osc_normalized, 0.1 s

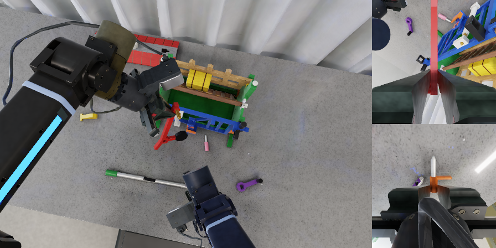R 261 -68 35, 2 10 -100, -78 -62 -7, 12. L 439 40 251, -1 -64 -76, 80 46 -40, 10. Camera 311 -16 768, 21 3 -98, 18 -98 1

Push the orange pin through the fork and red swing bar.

[0.032, -0.020, 0.001, -0.005, -0.007, 0.224, 1.00, 0.000, 0.000, 0.000, 0.000, 0.000, 0.000, 1.00]
